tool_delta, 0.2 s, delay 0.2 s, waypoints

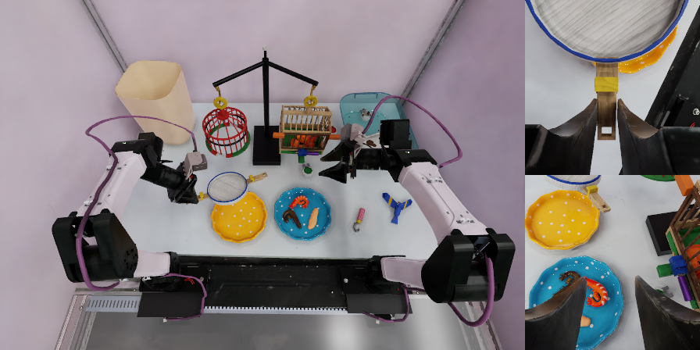R 158 621 399, -94 27 22, 22 -3 98, 44. L -227 704 344, 64 76 5, 37 -25 -90, 17. Camera 849, -2 86 51, 100 3 0

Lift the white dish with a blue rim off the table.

R501490506506502501499 L573495510494501529483
